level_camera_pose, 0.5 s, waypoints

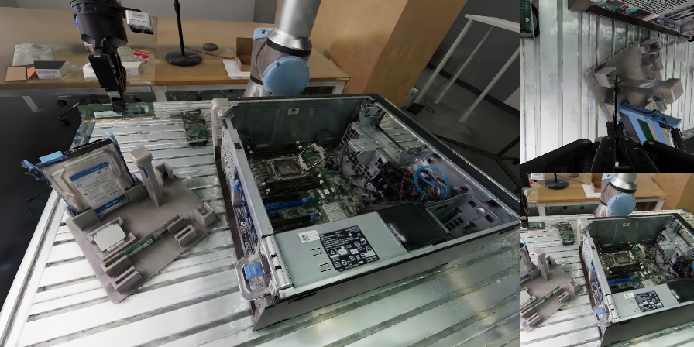R -257 253 396, 15 85 -50, 25 -53 -81, 2. Camera 415, 9 72 69, 99 -12 0
R436563349515585450525447419002

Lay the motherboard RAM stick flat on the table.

R421593345519576438522436427000
